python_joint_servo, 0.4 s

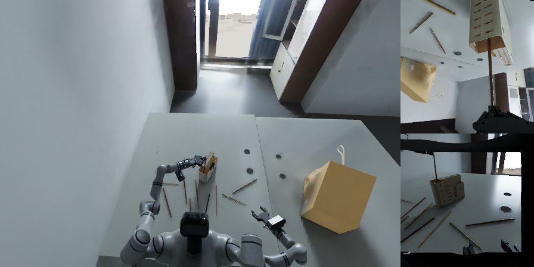R joints -13 116 -23 -80 -107 -102 90, 246 -398 156, 75 36 -55, 42 -91 -2, 62. L joints -53 -115 66 53 104 61 -293, 541 -39 307, 47 -83 -30, 86 50 -5, 4. Camera -64 -30 1349, 63 2 -78, 3 -100 0
right.servo_j([-0.231, 2.017, -0.398, -1.403, -1.867, -1.785, 1.569])
right.gripper.move(0.062)
left.servo_j([-0.918, -2.015, 1.150, 0.927, 1.811, 1.069, -5.106])
left.gripper.move(0.004)

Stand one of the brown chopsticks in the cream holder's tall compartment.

left.servo_j([-0.913, -2.056, 1.120, 0.751, 1.748, 1.033, -4.897])
left.gripper.move(0.000)
